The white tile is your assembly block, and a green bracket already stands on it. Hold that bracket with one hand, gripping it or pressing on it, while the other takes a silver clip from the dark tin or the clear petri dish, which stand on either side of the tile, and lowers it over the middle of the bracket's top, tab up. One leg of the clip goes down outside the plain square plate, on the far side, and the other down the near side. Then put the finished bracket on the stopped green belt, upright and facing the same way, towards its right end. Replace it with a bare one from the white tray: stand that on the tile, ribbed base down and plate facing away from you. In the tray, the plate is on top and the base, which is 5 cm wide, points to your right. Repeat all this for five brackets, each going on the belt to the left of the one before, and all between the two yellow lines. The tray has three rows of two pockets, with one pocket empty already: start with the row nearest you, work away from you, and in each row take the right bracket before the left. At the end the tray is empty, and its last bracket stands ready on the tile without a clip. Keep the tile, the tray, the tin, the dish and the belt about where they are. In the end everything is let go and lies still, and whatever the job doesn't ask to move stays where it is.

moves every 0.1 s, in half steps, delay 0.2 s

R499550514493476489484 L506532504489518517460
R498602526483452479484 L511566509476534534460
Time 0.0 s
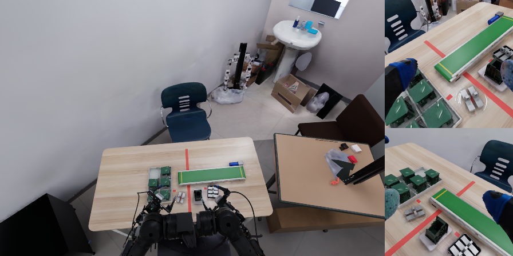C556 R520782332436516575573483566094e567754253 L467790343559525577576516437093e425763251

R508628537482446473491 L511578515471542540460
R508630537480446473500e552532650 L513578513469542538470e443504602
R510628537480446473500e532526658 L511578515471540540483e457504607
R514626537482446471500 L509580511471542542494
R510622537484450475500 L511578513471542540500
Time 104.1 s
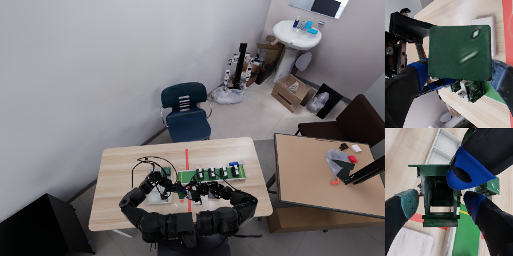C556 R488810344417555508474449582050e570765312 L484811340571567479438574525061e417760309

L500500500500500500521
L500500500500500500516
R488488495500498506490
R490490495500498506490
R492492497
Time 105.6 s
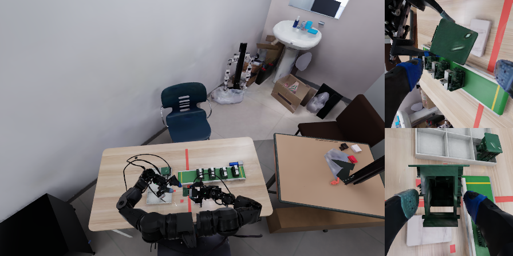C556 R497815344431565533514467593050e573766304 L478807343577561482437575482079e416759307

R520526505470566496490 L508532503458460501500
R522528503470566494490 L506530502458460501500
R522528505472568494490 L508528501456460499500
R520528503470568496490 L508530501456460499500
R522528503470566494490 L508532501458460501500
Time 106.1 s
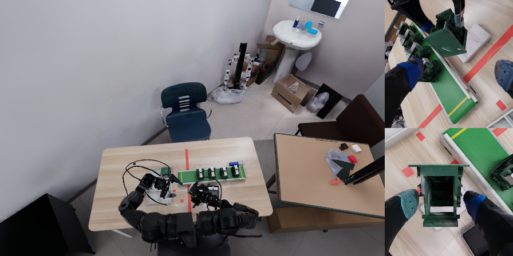C556 R502821344463578550567485573050e567773298 L481813344583554489453559434079e417763305

R526530506470566492490 L506530500458460501500e503510490
R524532506470566494490e433538480 L508530501456462499500e503506492
R522534505474562494490e427536475 L506534496456464501500
R520540499474558496490 L504536496456462501500
R511550493480538497490 L508532495456462501500
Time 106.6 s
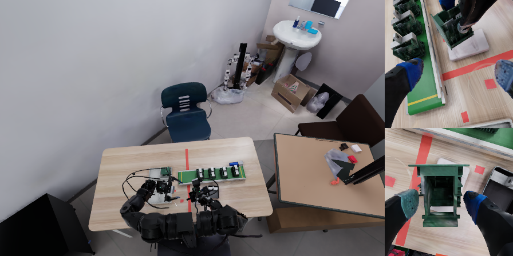C556 R505827345494591542597494525050e554781295 L483819347586552501484528405079e418766302

R502554494490520495490 L506532496458464503500
R500542496496508498490e456512471 L500520494476482502500
R500532496e460510465 L501508492492498501500
R500520494496502500526 L501504492
R502510496498500500526 L500504494
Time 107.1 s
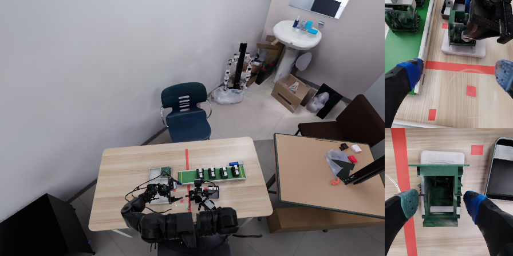C556 R505837344503594534600494507050e544785292 L484824348585552508509502400079e418767302

R502504500500500500522 L500502496
R502504498498500500505e487502489 Le497492508
R500504496e487502489 Le497492508
R498504494
R500504494
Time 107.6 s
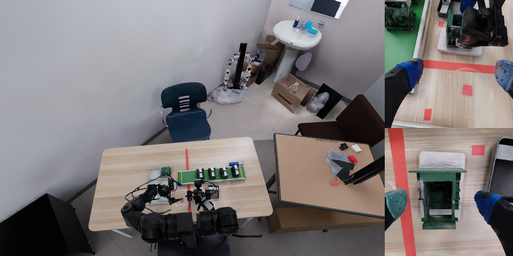C556 R505837345503594534600494506075e541785289 L484825347584553507508501400079e418766302

hold
hold
hold
hold
hold
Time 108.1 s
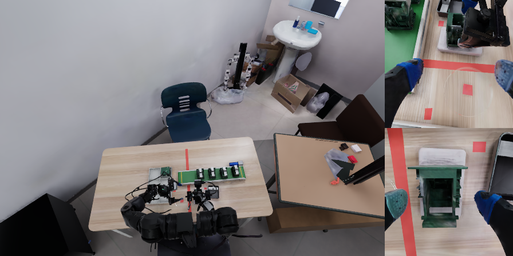C556 R505838344503594533600494507075e541785289 L484825347584553507508501400079e418766302

hold
R500468500506494500500
R500438500510488501500
R506420506514488501500
R509420509514488501500e506498476
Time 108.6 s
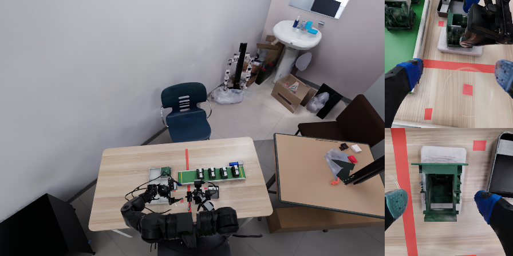C556 R506833343502594535599494510075e542785287 L484825347584553507508501400080e418766303

R546450525514504503500e502498470
R580480537510522505500
R605500547508526499500
R605504549508526499500
R578526535506520498460e496500496 L518514501500502500500
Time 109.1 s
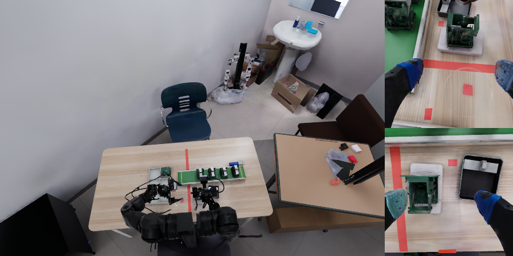C556 R521823351504590544600495501075e545784284 L484825347584553507508501400080e419767303

R549542523504512498460e482504493 L536528502500506500500
R516554505500506502468 L548536501500508500500
R504552500498502500487 L544538503500506500500
R500530498 L544538503500506502500
R500508500 L544540503
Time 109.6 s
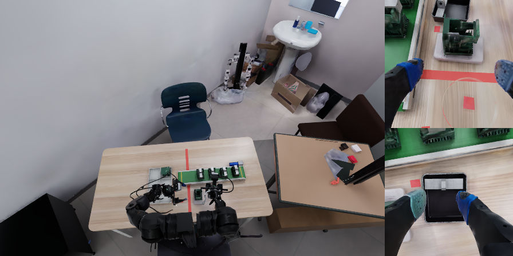C556 R530833355509589545599493493031e546784283 L493830348585552504503501400080e424770306

R498496506 L526524504
R498496506 L506512500
R498496506 L496506500
R498496506 L498504500
R498496504 L498504500
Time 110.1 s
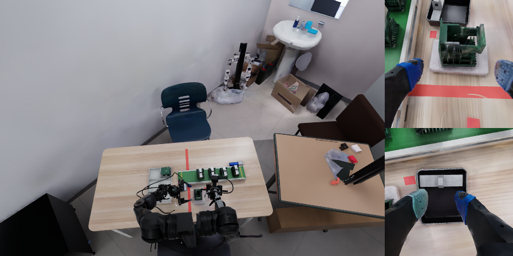C556 R531834354510589544599493492030e545784283 L499835348585552502502501400080e431773309

L498504500
hold
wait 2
R501512510502498500495 L510514495500502500495
R501526518500498500495 L523528489500504500495
R503540512 L537532490
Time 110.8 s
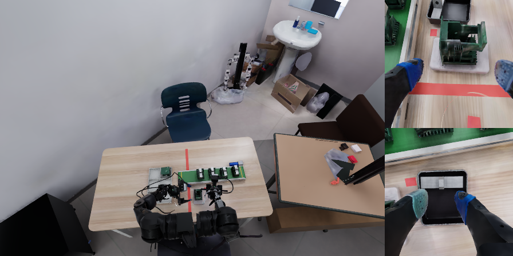C556 R530834356509588546600494493028e545784284 L499836348585553502502501400078e433774310

R501546508 L540532495
R502536500 L532524498
R500522498 L522516499e532516496
R500510500500498500474 L508510501500498500460e518512493
R500506498500498500474 L506500502498496496460
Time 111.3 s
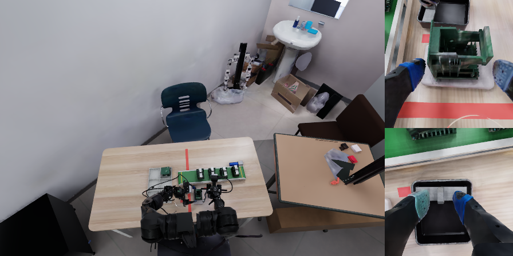C556 R531842358509589545600493493026e543785287 L507843347584554500498502400075e441777311

R502504498500500500487 L502498502498498498460
R502502498498500500494 L502496502500500498460
R502504496498500500494 L504496500500500498460
R502502498498500500494 L504498500500500498460
R508490495 L502500500
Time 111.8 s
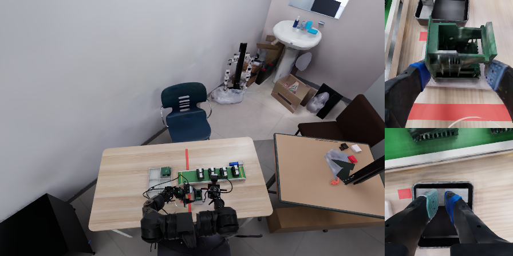C556 R531842358508588546600494494006e543785287 L507843347585553501500501400057e442778311

R513476493 L500500500
R508442497502494500494
R500418496502488500494
R484416499504460500494
R472428496502434500494
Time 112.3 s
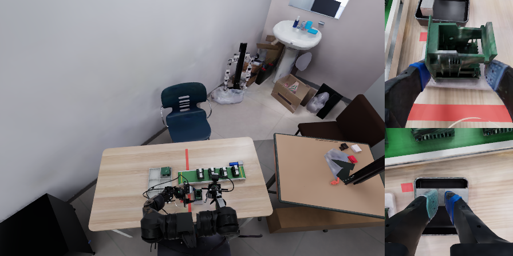C556 R531833357506589545600494498006e548784286 L507843347585553501500501400057e443778311

R469450488500428498494
R465460488502428498494
R459474483502426498494
R459484479502428498494
R456494475500428500494
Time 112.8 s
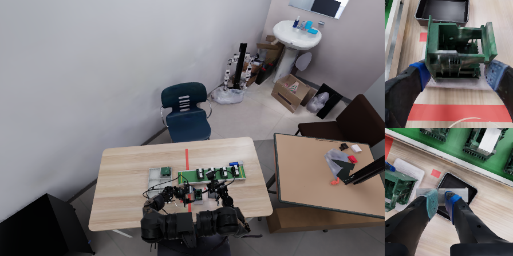C556 R525821355477589540581495558006e558780289 L507843347585552501500501400057e443778311

R458498475502428498494
R458500475502428498494
R456500473500428500494e518476557
R457500477500430500494e531454580
R463502478500430496494
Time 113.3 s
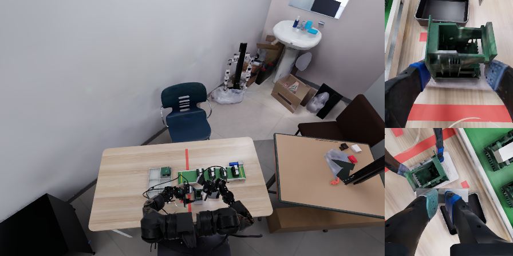C556 R514820349456588517527495596006e564775299 L507843347585552501500501400057e443778311

R483512489502458496494
R502522500502486496494
R510518503e503488512
R504508500e503490508
R502498506
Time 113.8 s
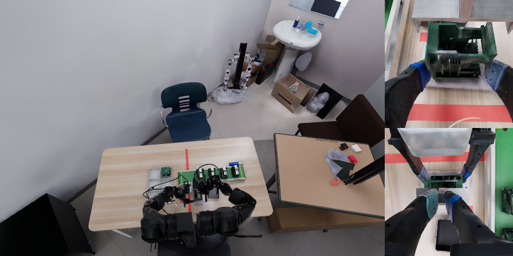C556 R509823347455589501494495600006e567767312 L507843347585552501500501400057e443778311

R502498504
R502498504
R502500504
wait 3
R498502502
R498506502
R498512502
R498518500e499488516
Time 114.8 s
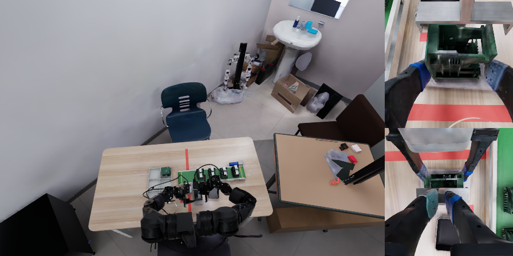C556 R509823348455589503495495600007e568765314 L507843347585552501500501400057e443778311

R496520496e501486518
R502518498
R504512500
R500506498
hold
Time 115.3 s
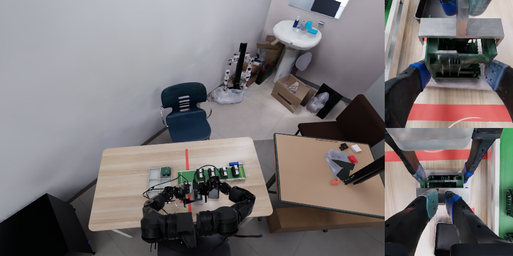C556 R509827348454589503495494600007e567764316 L507843347585553501500502400057e443778311

hold
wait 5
R500500500500500500534 L500500500500500500520
R500500500500500500534 L500500500498500500520
R500500500500500500525 L498500500498500500516
R500500500500500500507
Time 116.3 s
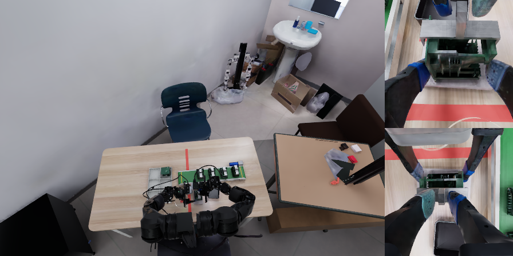C556 R509827348455589503495494600033e567764316 L507843347585552501500501400074e443778311

hold
hold
hold
R500494500500500500536 L472476498
R500488500500500500536 L446452496
R500490500498528500523 L429444509500486502500
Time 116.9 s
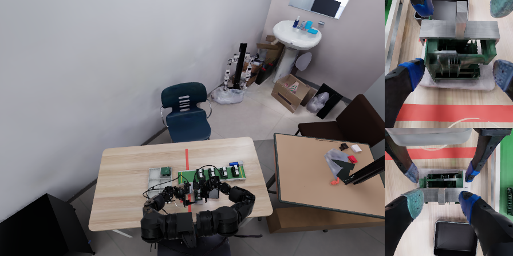C556 R509827348455589503495494600052e568765315 L505842346585553500500500400076e439777309

R502492500498556498505 L435444516498476502500
R505498492496566496500 L440456528496458504500
R499496488496566496500 L439470544494440506500
R499494490496566498500 L441478546493436508500e461482459
R497494490496564500500 L439480546493436508500e468482468
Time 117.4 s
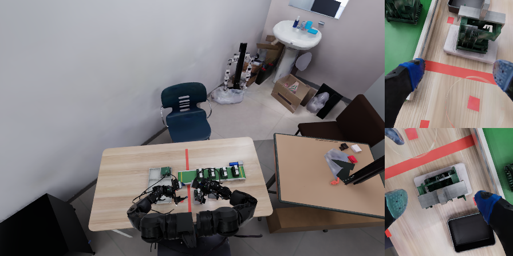C556 R509826347463590522540494591075e569767310 L487831355579557524532497405076e423772300

R495494490496564500500 L439484546493436508500
R495494490496564500500 L441492540489436507500
R497496490496564498500 L439494544491434507500
R497496492494560498500e456542469 L439494546493434508500
R495498492496554500500e449544458 L439498544491434507500
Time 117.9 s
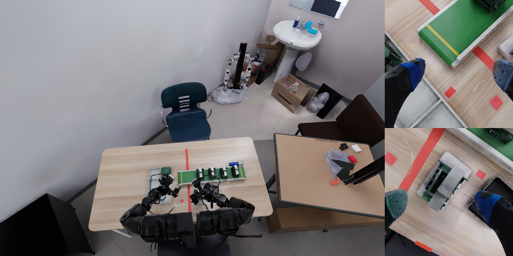C556 R508825344484592537585494552075e564773304 L469829370547565560581496441076e419771293

R497502490496552502500 L443498544492436505500
R499512490494534500500 L441500544492434505500
R499520490494520502500e459520459 L439500546492434505500
R504516494496508500500e474512468 L455512541494456504500
R500508494 L476524534498478502500e545522521
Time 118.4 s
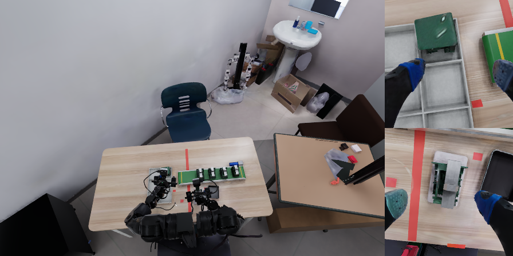C556 R505825343499592539598494518075e552782295 L451830382503572570600499497076e425775295

L487522517498490502500e532518506
L496512500498494498500
L496506496
L498502498
L498500498
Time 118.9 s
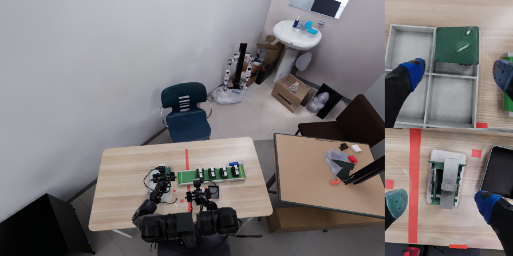C556 R505826342499592538598494517075e550783292 L448832386495572569600500507076e431778299

hold
hold
hold
hold
R504518504494512500494
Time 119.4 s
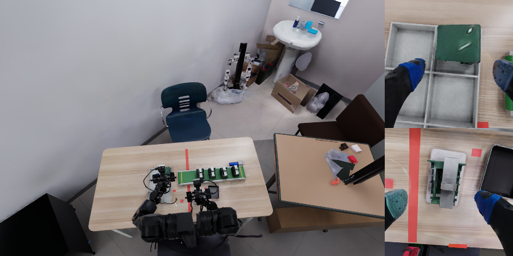C556 R505826342499593538598494517075e548784292 L447833386495572569600500507076e431779298

R505536510490522499494
R505548508494516498500
R503550508498508498500e456510473
R502542502e456508467
R498532494
R500514498500500500460 L500508502500502500500
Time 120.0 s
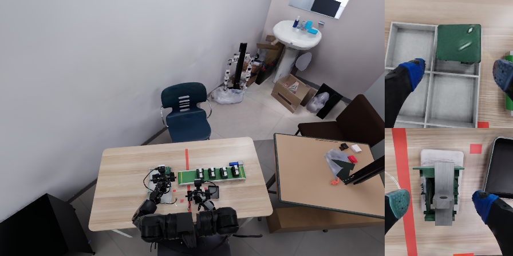C556 R505836343503594533600494507070e542785290 L447833386495572569600500507076e431779298

R502502504502500500460 L500516504
R497460508502500502460e490500493 L502520506498504500500e520510503
R499420512502500500460e490500497 L503518508e520510503
R470420554504498504460 L501518508
R452440595506496504460 L501520508
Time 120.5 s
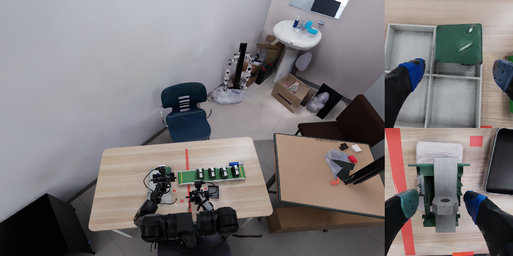C556 R506832342505595530599492507050e537785291 L447835387496572569600500505076e433780299

R442468620506496500490 L501514512
R440490620502494500490 L501512514
R445506611 L501508510
R453514601502496498490 L502502506
R474532556 L504498504
